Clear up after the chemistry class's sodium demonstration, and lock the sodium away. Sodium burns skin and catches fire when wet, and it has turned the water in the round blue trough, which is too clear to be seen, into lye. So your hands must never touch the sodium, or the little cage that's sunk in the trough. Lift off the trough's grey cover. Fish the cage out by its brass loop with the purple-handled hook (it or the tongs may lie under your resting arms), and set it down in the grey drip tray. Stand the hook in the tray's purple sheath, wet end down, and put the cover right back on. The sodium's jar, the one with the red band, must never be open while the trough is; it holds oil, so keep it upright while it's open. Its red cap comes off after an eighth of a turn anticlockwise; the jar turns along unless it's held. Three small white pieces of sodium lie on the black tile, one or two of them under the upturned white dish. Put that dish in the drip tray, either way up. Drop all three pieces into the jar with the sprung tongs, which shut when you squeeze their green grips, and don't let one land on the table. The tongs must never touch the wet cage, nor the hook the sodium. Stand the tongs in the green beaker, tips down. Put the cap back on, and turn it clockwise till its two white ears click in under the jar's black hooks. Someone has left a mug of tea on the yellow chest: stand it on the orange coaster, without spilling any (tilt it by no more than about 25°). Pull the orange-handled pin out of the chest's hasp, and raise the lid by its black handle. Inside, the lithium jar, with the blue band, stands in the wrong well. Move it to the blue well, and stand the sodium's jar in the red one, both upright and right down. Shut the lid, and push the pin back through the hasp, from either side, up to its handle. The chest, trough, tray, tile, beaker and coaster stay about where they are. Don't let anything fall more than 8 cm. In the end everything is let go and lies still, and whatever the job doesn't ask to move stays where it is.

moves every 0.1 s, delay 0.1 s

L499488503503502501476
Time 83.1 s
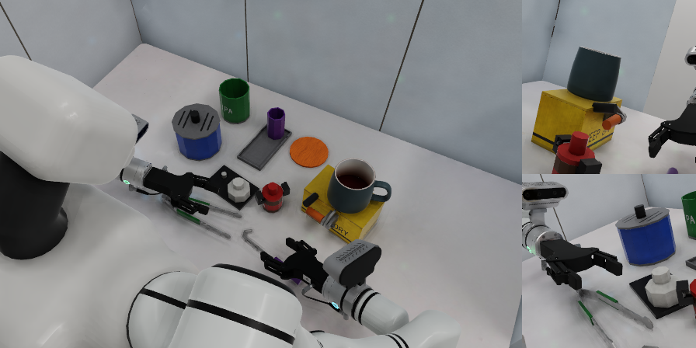C554 R508692346436539566576528558063e517636277 L475687371594519471477474406062e395634358

L498477507506505503476
L498482510511508504486
L497493512514511505500
L496496516515512506500
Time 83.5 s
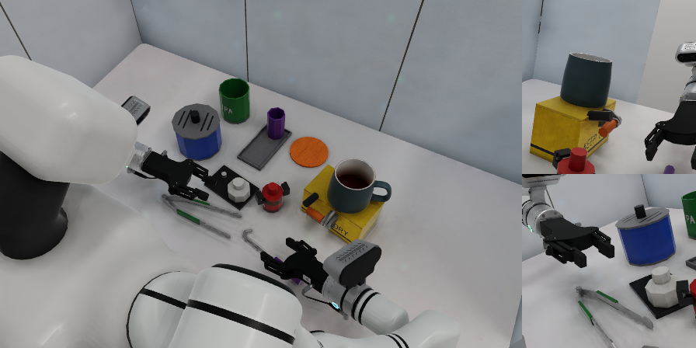C554 R508692346436539566576528558063e517636277 L475681374590527466470482406039e395635356

L495496518515511506500
L495496518515511506500
L495495518515511507500
L496495519515511507500
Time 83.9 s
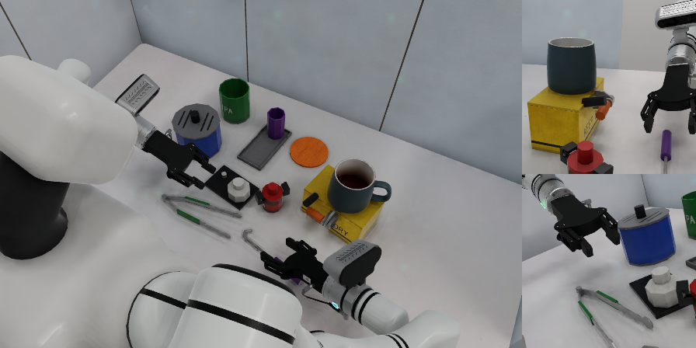C554 R508692346436539566576528558063e517636277 L473679381580543459455498411039e396630366

L496495518514512506500e502481524
L496495518514512506500e503480523
L496494522515510506500
L496495520515510506500
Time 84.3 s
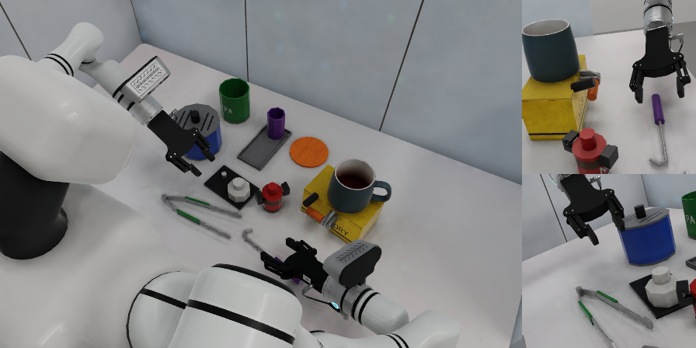C554 R508692346436539566576528558063e517636277 L471678387568558456440510421039e397622375

L496495519515511506500
L496495518515512506500
L496495518514511506500
L496495518514511507500
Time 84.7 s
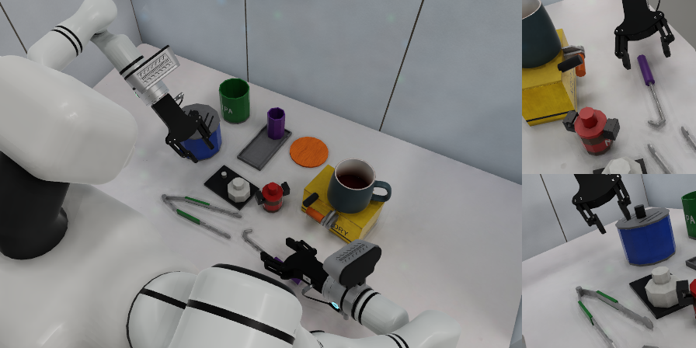C554 R508692346436539566576528558063e517636277 L470676394555573460427520435039e401616380

L496495518514511507500
L497494518515511506500
L496494518515511506500
L496494518514512506500
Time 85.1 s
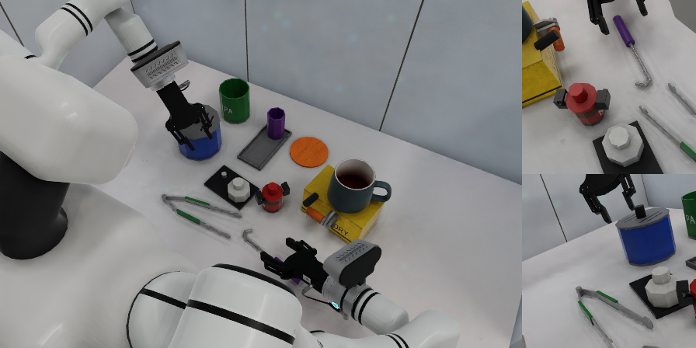C554 R508692346436539566576528558063e517636277 L468675401542585469416524452039e405610384

L497494519514512506500
L497494518514511506500
L497494518514511506500
L496495518514511506500
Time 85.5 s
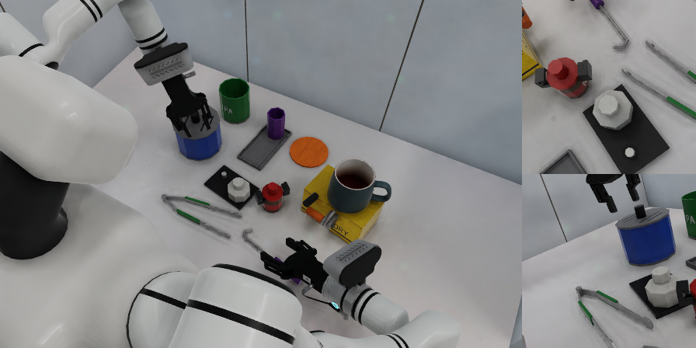C554 R508692346436539566576528558063e517636277 L466673408529594481407523472039e408605386

L497494518514511506500
L497494517514511506500
L497494517514511506500
L496495518514511506500
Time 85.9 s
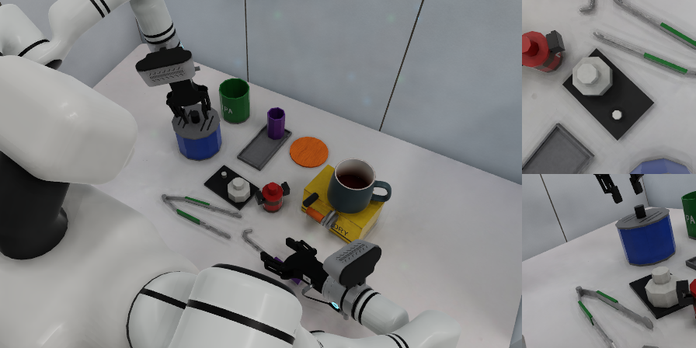C554 R508692346436539566576528558063e517636277 L465671416518598497402518492039e410603386

L497495517514511506500
L499496510508507503500
L500496509507506503500
L498497510508506504500
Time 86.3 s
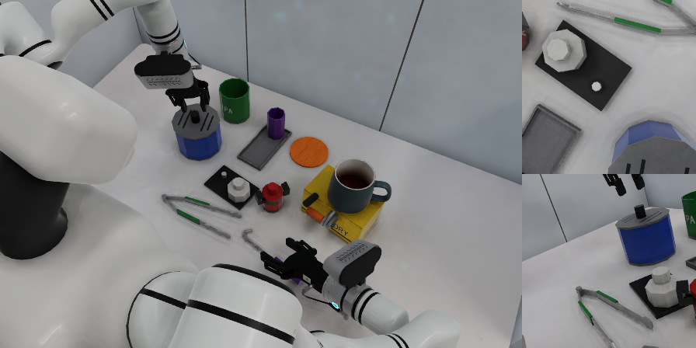C554 R508692346436539566576528558063e517636277 L463670421511599511401510507039e411603386

L499496510508506503500
L500498507506504502500
L499499506505504502500
L499499506505505502500
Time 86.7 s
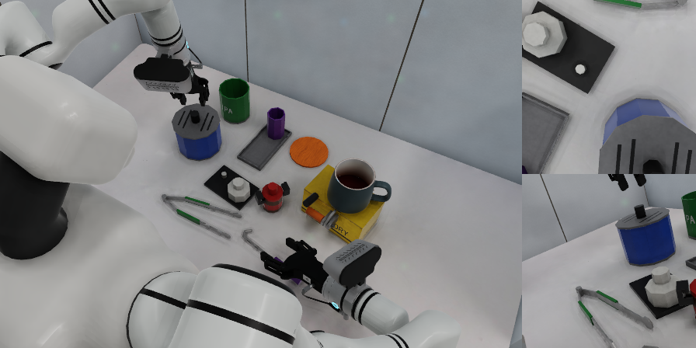C554 R508692346436539566576528558063e517636277 L462669425508598520401505515039e411602386

L499498506505504502500
L499498507505504502500
L499499505504503501500
L500500502
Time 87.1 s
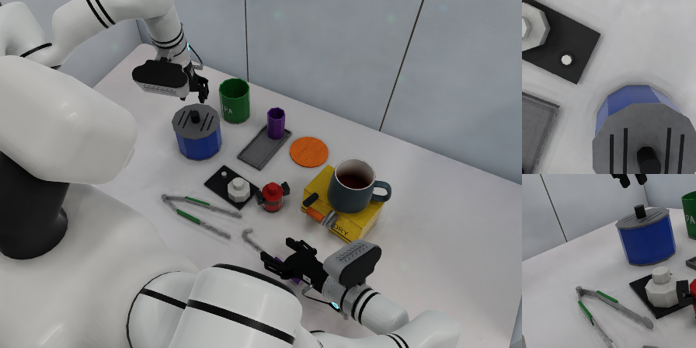C554 R508692346436539566576528558063e517636277 L462668427506596526402500522039e411603386

hold
hold
hold
R505501495498498495492 L499514500
R510503490496495489492 L497528500
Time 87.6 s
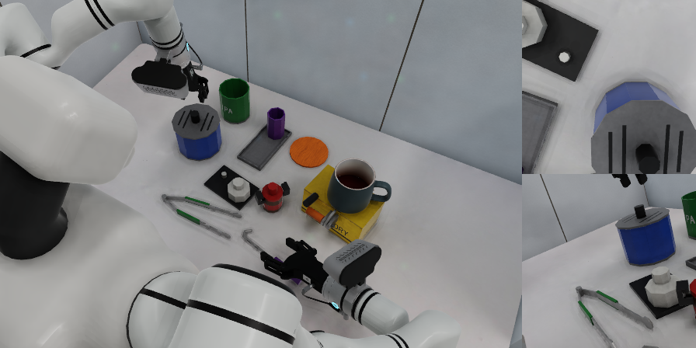C554 R508692346436540565577527558061e517636277 L462669428507596528402500522039e410604386

R512504486495493486484 L497532498
R512505485494493485484 L499528498
R513505484494493484484 L500521498
R513505484494492484489e501500488 L499516499
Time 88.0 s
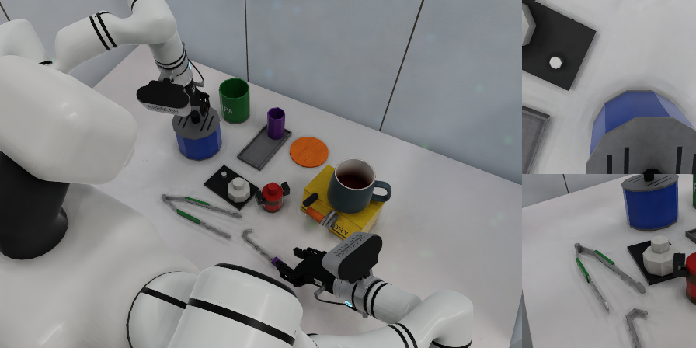C554 R514694340441558556575515564041e515637276 L461680427507596528402500522039e409609384

R514505484494492484494e504500485 L500509500499500501492
R518504485495494485500 L500503499499500501492
R511503489496496491500 L501499500500500500484
R508503491497497493500 L501495499500500500484
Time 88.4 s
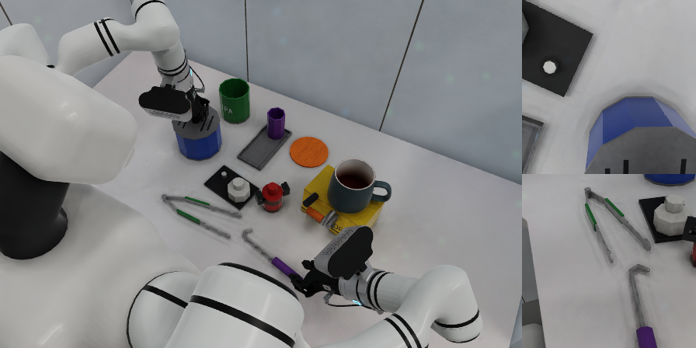C554 R519695335449573545570505571033e516637272 L461683427505596527402499522030e410610383

R508503491497497492500 L500492499500500500484
R507502492497497492500e505498486 L500491500500500500487
R505502494498497495500e507497485 L500493502500500500492
R506501496 L501494501501500500492
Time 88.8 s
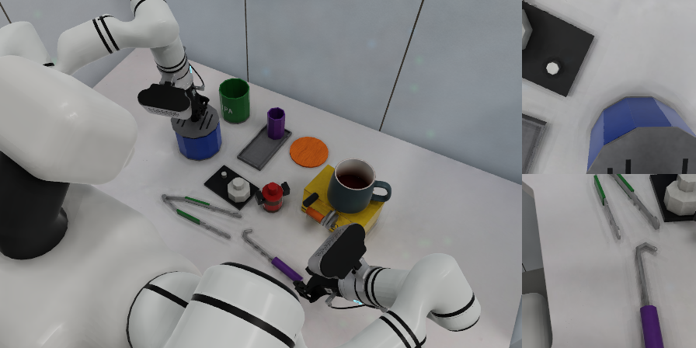C554 R521696332455580540567501574033e516637270 L461681427505596527402500522020e410609383

R503500498 L500493501501500500492
L499493501
L499493501
Re505498491 L500493501
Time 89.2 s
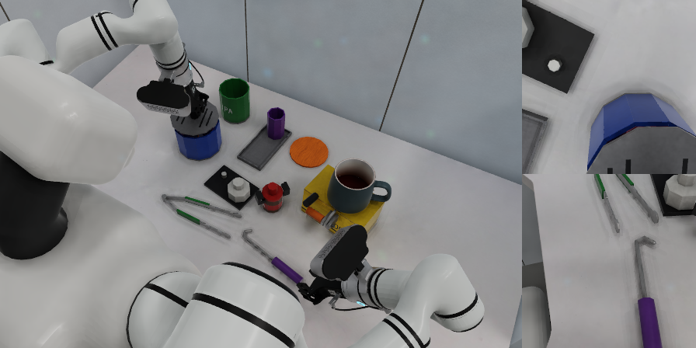C554 R523696331456581539567500575033e518636268 L461679427505596527402499522020e410608384

Re506497489 L501495501
R503500499 L501497501
hold
hold
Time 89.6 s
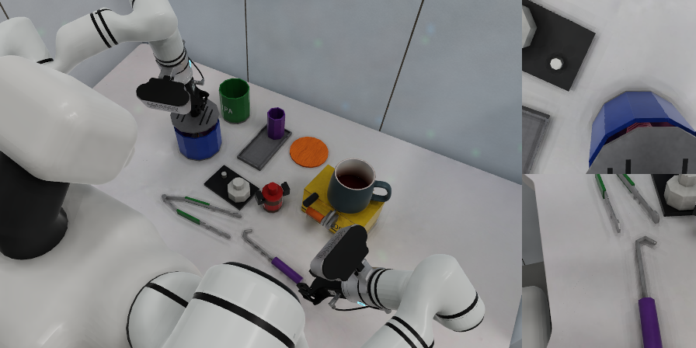C554 R523696331456581539566500575033e519635266 L461677427506596527402499522020e409608384

hold
R494507507 L485499506
R488514513499499499500 L471500511500499500490
R489511511 L472501510
R491508510 L474500509500498500490
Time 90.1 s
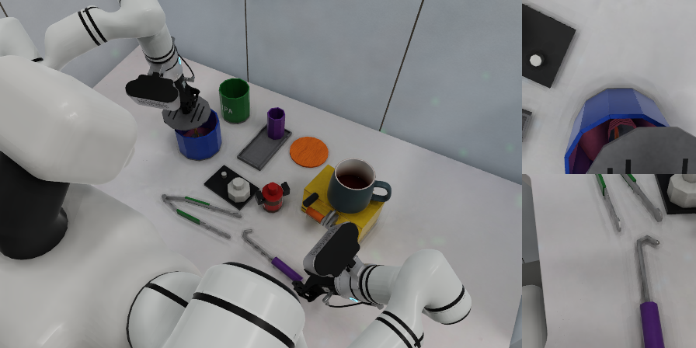C554 R520699334456581538566500575033e518636267 L455677430505596527402499521020e404608385

R491510510e501500498 L471499511500498499490
R489509509e503499496 L469500512
R496506505 L470501512500498500490
R496506504 L468502512500498500490
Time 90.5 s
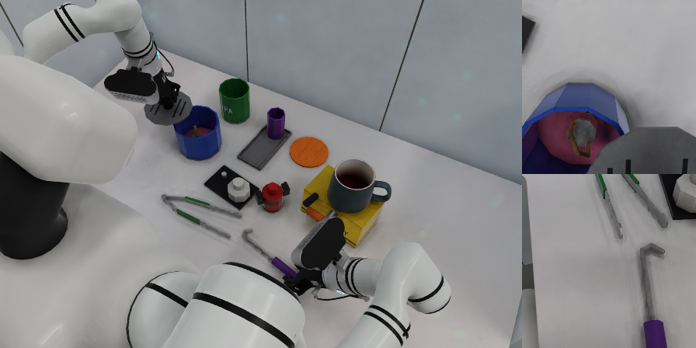C554 R516703337456581538565500576033e517636267 L444677433505596527402500519020e396609385

R495504504 L470501511
R495504504 L475511509500498500490
R496505504e506498496 L478521510500497500490
R496504504e508497494 L480521507
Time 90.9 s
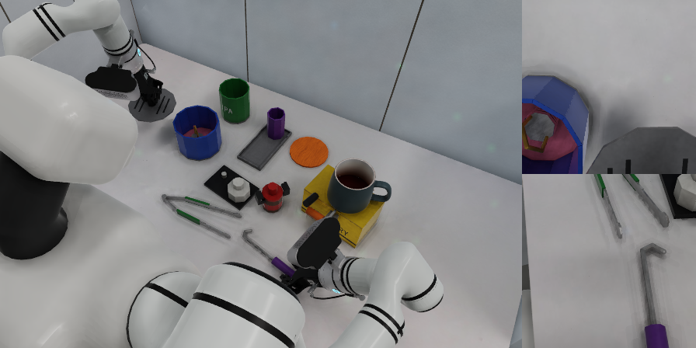C554 R514705339456581538566500576033e517636268 L433680438505596527401500517020e388610384

R501501500500500500467 L490523503
R501500499500500500467 L498527500500499499490
R500500500500500500481 L499527498
R500500500500500500485 L500517499499499500490
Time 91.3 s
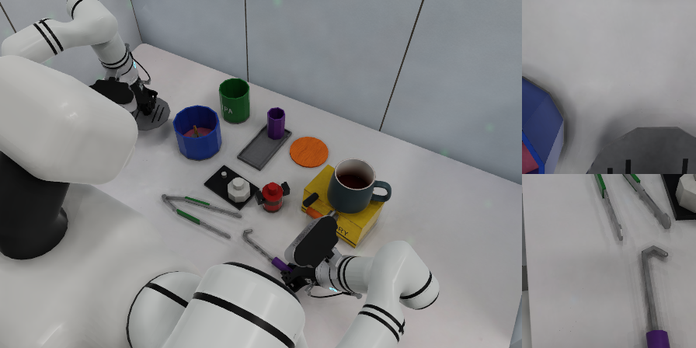C554 R514705339456581538566500575016e519635266 L429690439504596528401500514020e387613382

R500494500500500500485e508496494 L501507499
R500489500500500500485e510495493 L502501500
R503488500
R501494499
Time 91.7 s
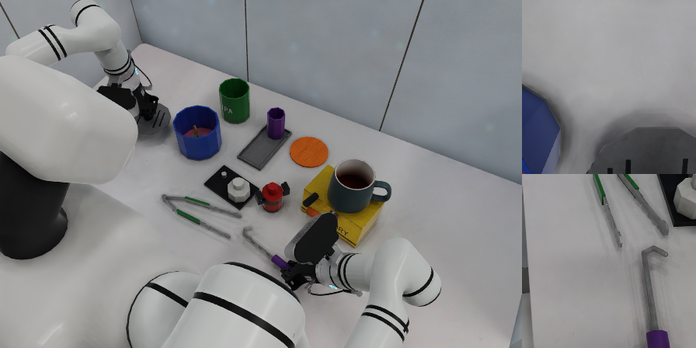C554 R514703340456581538566500575017e521635265 L429693439504596527401500513020e387614381

R499495499
R500494499
R500493500
R501493500
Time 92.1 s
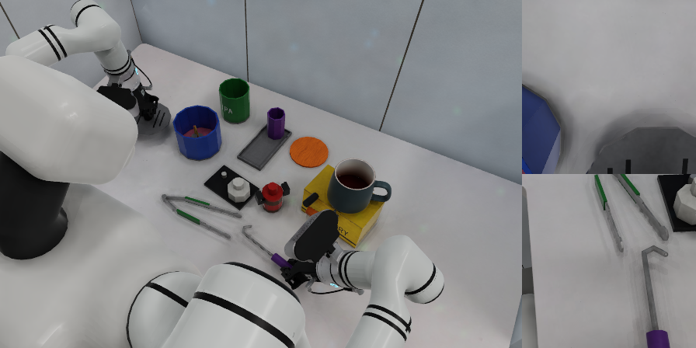C554 R513700339456581538566500576017e522634264 L429693439504596527401500513020e387614381

R501494501e507496496
R501494501e508496496
R502495500
R500498500
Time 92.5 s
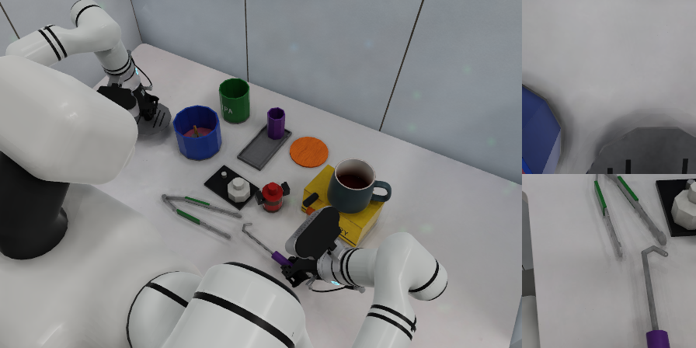C554 R514698339456581538566500575017e523633263 L429693439504596527401500513020e387614381

hold
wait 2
R496495507503495497490
R493491514505491493490
R491487520507488490490
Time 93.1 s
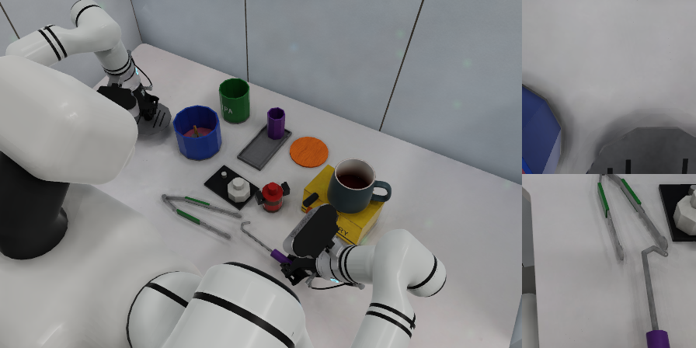C554 R513696341457582538562496578017e524633264 L429693439504596527401500513020e387614381

R490486522508487489490
R489485524509486489490
R489485524509486488490
R489485524509487488490
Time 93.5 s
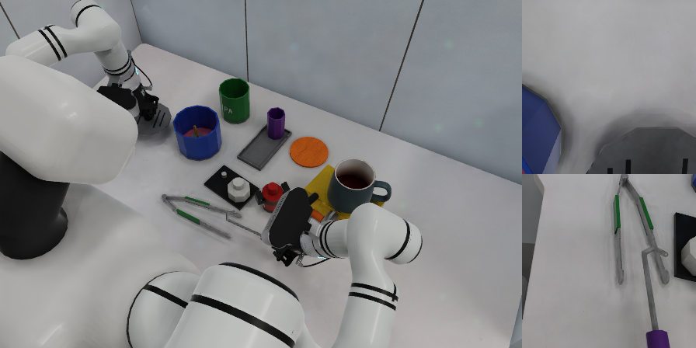C554 R508691349462584540544479587017e525633268 L429693439504596527401500513020e387614381

R489485523508487489490
R489484523508486489490e511494515
R489484524509486488490e511493515
R492484524509487488490
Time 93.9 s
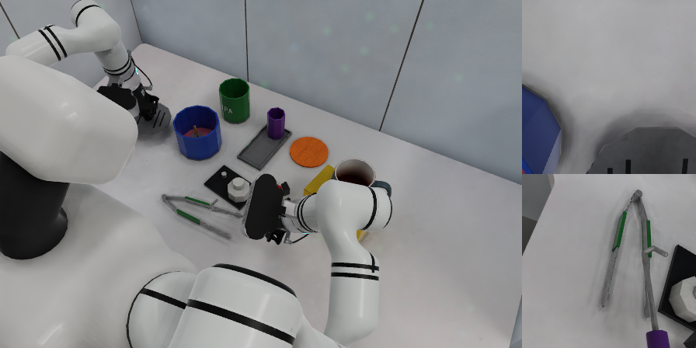C554 R503685359468584543521463590017e527632274 L429693439504596527401500513020e387614381

R492485524508487488490
R490484524509486488490
R489484524509486489490
R489484524508487489490
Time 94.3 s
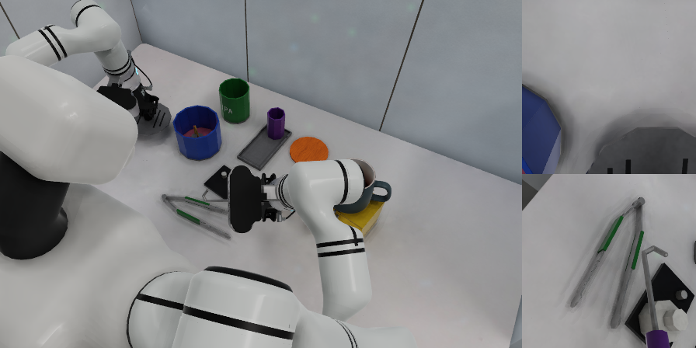C554 R499679368473584547496450587017e529630281 L429693439504596527401500513020e387614381

R489484524509486488490
R488483524509486488490
R488483524508487489490e507488521
R488483525509486489490e507487521
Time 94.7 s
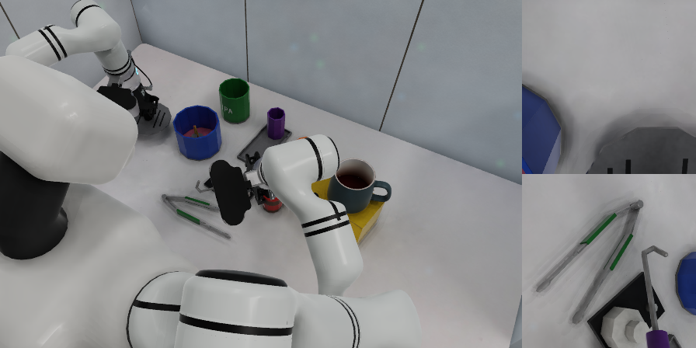C554 R494673377477582552471443577017e530627289 L429693439504596527401500513020e387614381

R491484524509486488490
R490484523508487488490
R489484524509487489490
R489484524509486489490
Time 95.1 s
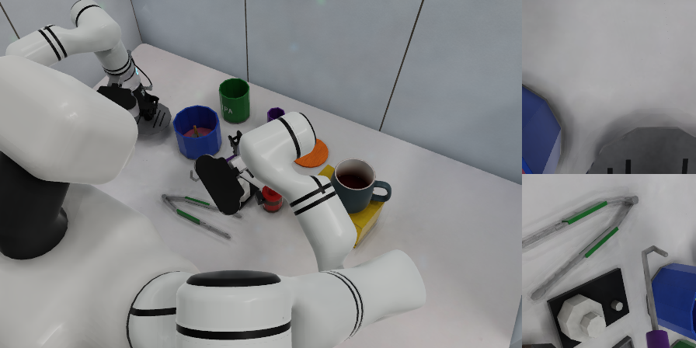C554 R489667386479579557447442562017e532622297 L429693439504596527401500513020e387614381

R490484523508487488490
R489483524509487488490
R488483524509486489490
R490484524508487489490
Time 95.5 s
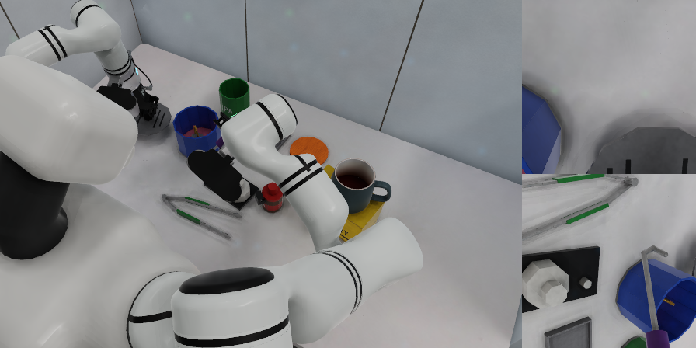C554 R484661395480575563427446542017e531617305 L429693439504596527401500513020e387614381

R489483523508487489490
R488483523509486489490
R488484523509487489490
R489484523508487489490
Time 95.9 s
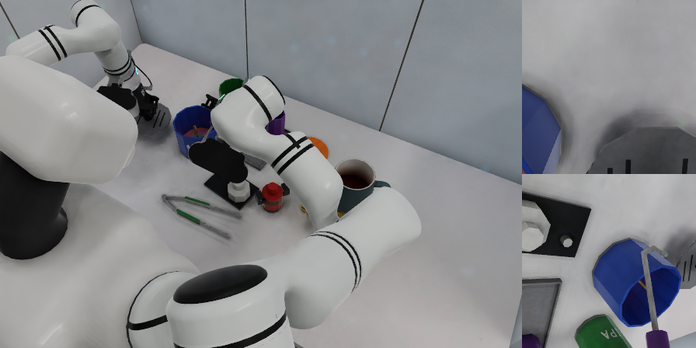C554 R480654405479571568413455520017e531612311 L429693439504596527401500513020e387614381

R488483523508486488490
R489484523508487489490
R487485523508487489490
R488490523509487489490
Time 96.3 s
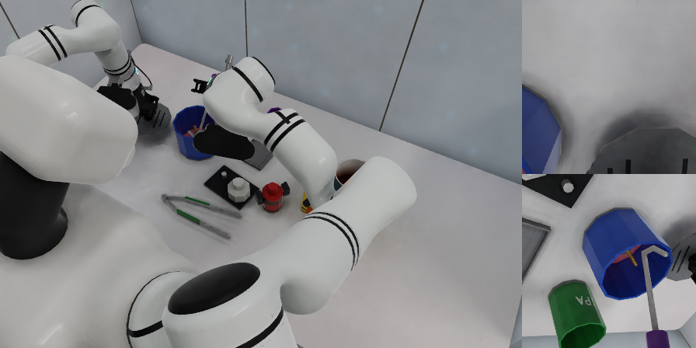C554 R475649414477566571405470497017e529606317 L429693439504596527401500513020e387614381

R488494522509487489490
R494497512504493494490
R493499511504493496490
R493502513505491494490
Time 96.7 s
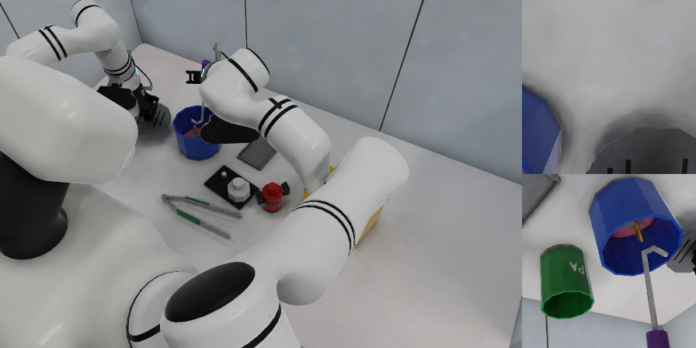C554 R471647421474563574403483480017e528603320 L429693439504596527401500513020e387614381

R495503513504493494490
R493500508503495496490
R494501506503496497490
R495503506502496497490
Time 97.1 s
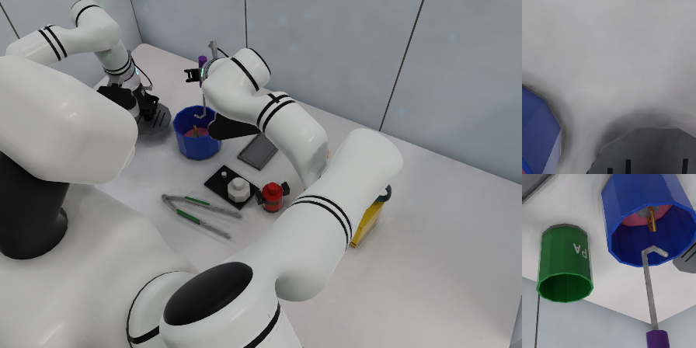C554 R470648426472561575405492471017e526601321 L429693439504596527401500513020e387614381

R497504505502497498490
R496502505502497498490
R497503504502497498490
R496502505502497498490
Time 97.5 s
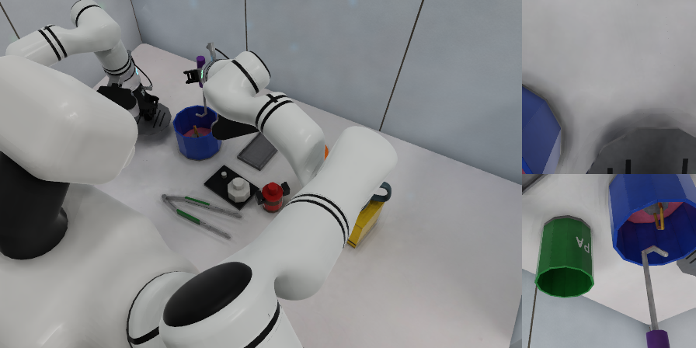C554 R469649428471560575406496466017e525601322 L429693439504596527401500513020e387614381

R496503504501497498490
R497501502
R498499501
hold
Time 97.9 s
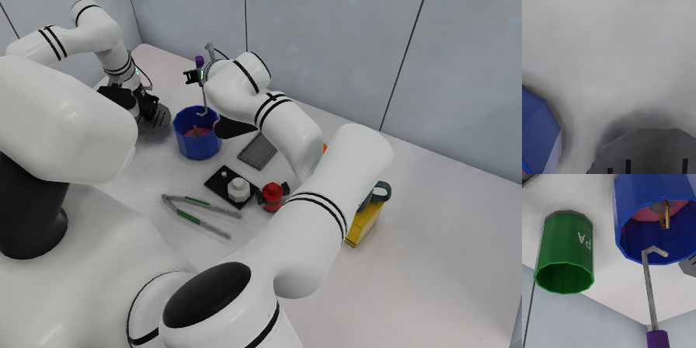C554 R468650429470559575407499464017e524601323 L429693439504596527401500513020e387614381

hold
hold
R500510501
R501521501501499499490
R501528499
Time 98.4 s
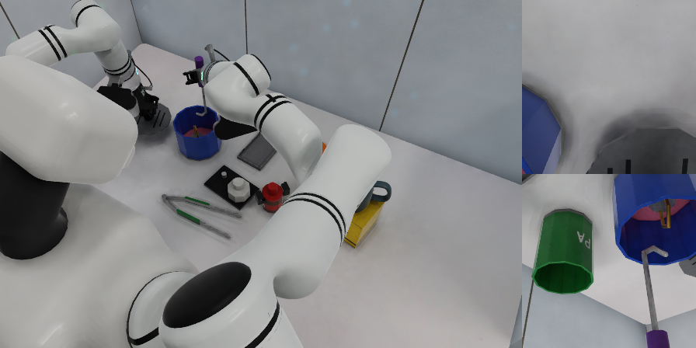C554 R468653429470559575407499463017e524602323 L429693439504596527401500513020e387614381

R500528499
R497525499
R495521498
R489511496
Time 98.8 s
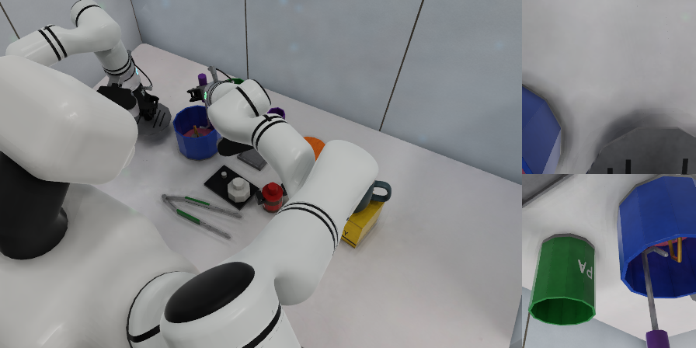C554 R468663429470559575407500463017e521607321 L429693439504596527401500513020e387614381

R486504494
R487497495
R491493496
R496489499e505490504
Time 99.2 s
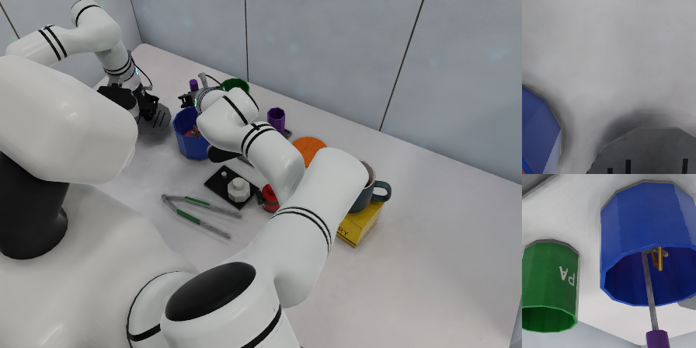C554 R463664427470559575407500463017e519609321 L429693439504596527401500513020e387614381

R499487500e507487505
R503483502
R502483501
R501476501
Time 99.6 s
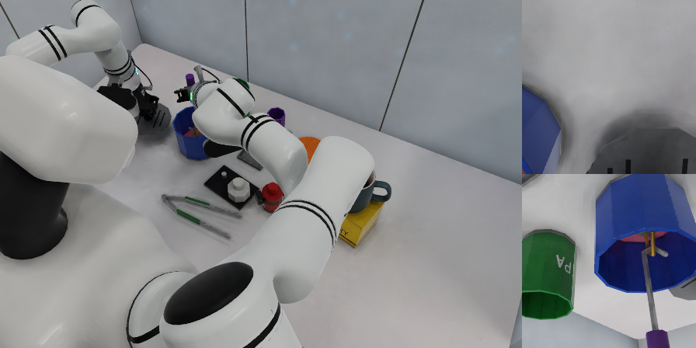C554 R463660426470559575407500463017e521605322 L429693439504596527401500513020e387614381

R501468502
R501465502
R502464501
R502464501
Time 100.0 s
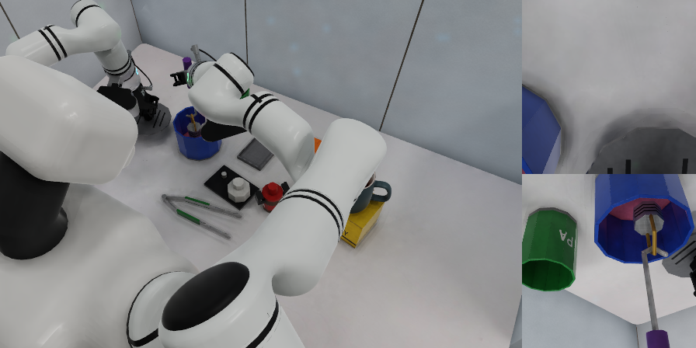C554 R462648426470559575407500463017e523599324 L429693439504596527401500513020e387614381

R502464502
R501479502
R500492501
hold
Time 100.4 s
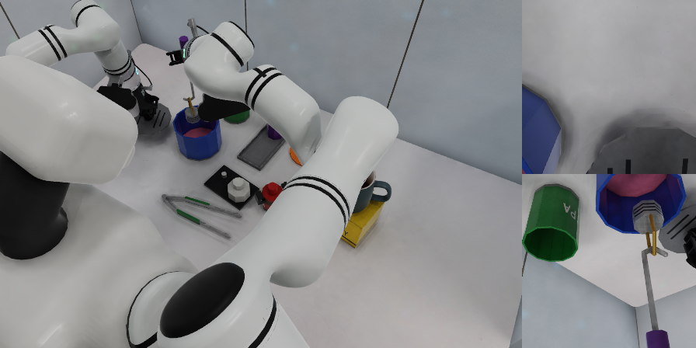C554 R463637427470559575407500463017e525593326 L429693439504596527401500513020e387614381

hold
hold
hold
hold
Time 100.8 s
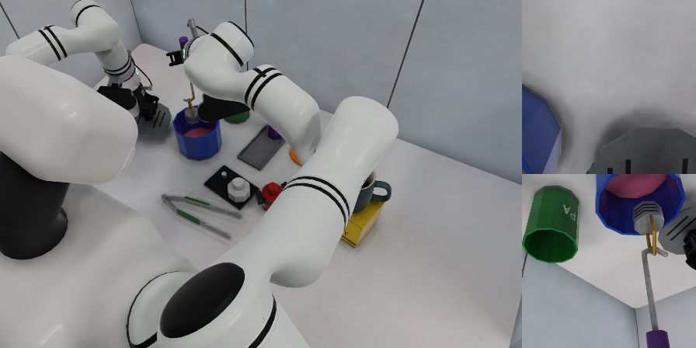C554 R463637427470559575407500463017e525593325 L429693439504596527401500513020e387614381

hold
R516500499500502500490
R531500498500504500490
R529501500500505500490
R528500499500505500490
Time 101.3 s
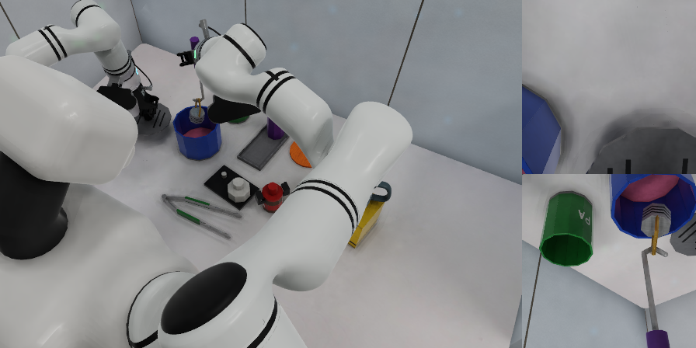C554 R470637426472559576406500466017e528593323 L429693439504596527401500513020e387614381

R531499498500504500490
R533500499500505500490
R532501498500505500490
R535502498500505500490
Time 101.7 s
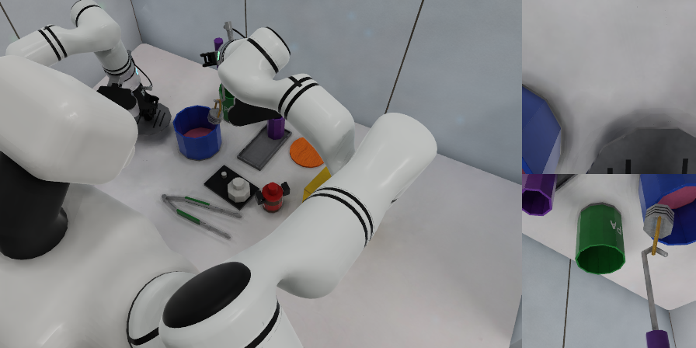C554 R481637425477559577404500472017e534594320 L429693439504596527401500513020e387614381

R533502499500505500490
R529508498500505501490
R529514498501505501490e507515486
R528515498500505500490e505514488
